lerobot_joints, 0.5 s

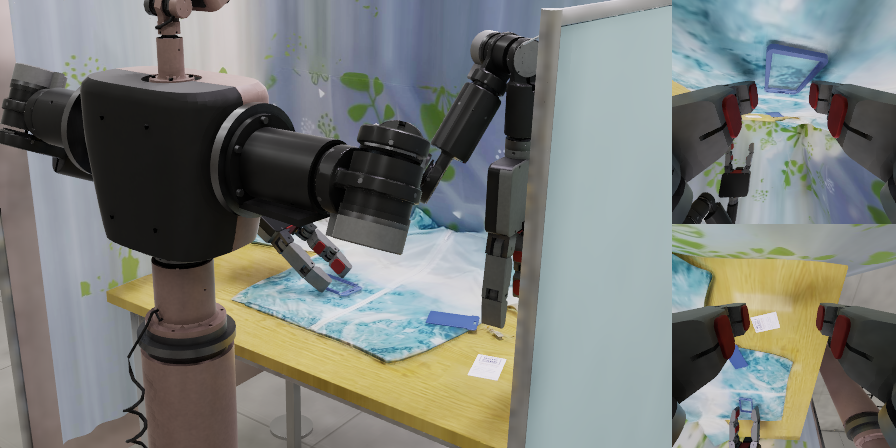R joints -24 119 -74 93 -54 -147 -122, 344 -419 161, 1 0 -100, -100 -3 -1, 106. L joints 23 106 -112 -41 -26 92 -109, 505 83 33, 13 -79 -60, 99 17 -1, 82. Camera -843 -989 752, 74 59 -33, 62 -78 0
{"right_j1.pos": -24.1, "right_j2.pos": 119.3, "right_j3.pos": -74.2, "right_j4.pos": 93.4, "right_j5.pos": -54.2, "right_j6.pos": -147.0, "right_j7.pos": -122.2, "right_grip.pos": 100, "left_j1.pos": 22.9, "left_j2.pos": 106.1, "left_j3.pos": -111.7, "left_j4.pos": -40.7, "left_j5.pos": -25.5, "left_j6.pos": 92.0, "left_j7.pos": -108.9, "left_grip.pos": 77}

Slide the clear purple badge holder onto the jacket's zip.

{"right_j1.pos": -24.5, "right_j2.pos": 119.7, "right_j3.pos": -74.5, "right_j4.pos": 94.1, "right_j5.pos": -54.8, "right_j6.pos": -147.2, "right_j7.pos": -122.4, "right_grip.pos": 100, "left_j1.pos": 22.0, "left_j2.pos": 105.7, "left_j3.pos": -111.9, "left_j4.pos": -38.0, "left_j5.pos": -25.6, "left_j6.pos": 90.5, "left_j7.pos": -108.3, "left_grip.pos": 79}
